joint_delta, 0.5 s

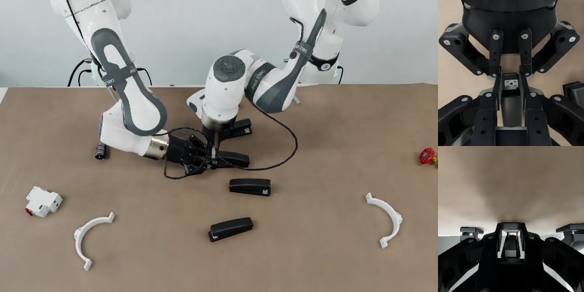R joints -3 25 29 -127 87 138 37, 476 -22 15, 1 85 -53, -100 2 1, 29. L joints -30 22 -16 -107 -1 133 51, 476 -32 60, -4 -13 -99, -100 4 3, 26. Camera 1038 -34 891, -58 3 -81, 3 100 2

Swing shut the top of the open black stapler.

R500500500501500501500471 L485507511495527517463474
